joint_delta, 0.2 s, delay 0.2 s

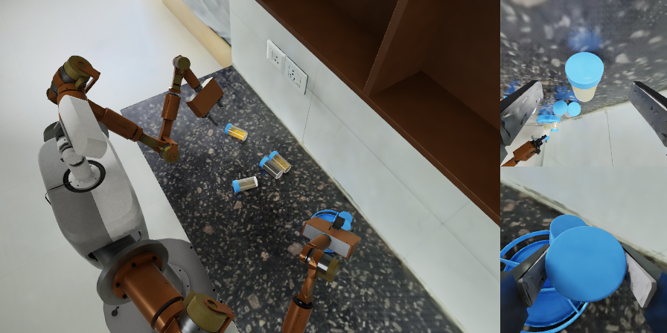R joints 125 -68 -92 -111 24 83 1, 572 -327 133, 77 16 -62, 37 -90 23, 47. L joints 37 112 -130 -110 -6 128 -116, 476 351 77, 30 -54 -79, 87 49 0, 67. Camera 73 -543 1185, 29 46 -84, 85 -52 0

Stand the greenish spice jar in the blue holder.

R494496494510494483500454 L538488544515460461460499
